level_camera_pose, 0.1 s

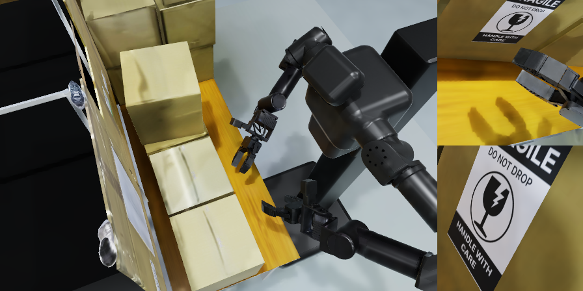R 72 1229 566, -48 47 -74, -24 74 63, 103. L 195 1141 416, -50 65 57, 86 38 34, 103. Camera 1356, 0 87 49, 100 0 0
R518807392452547426476574563103 L549785354450565557586538534103

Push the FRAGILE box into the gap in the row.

done
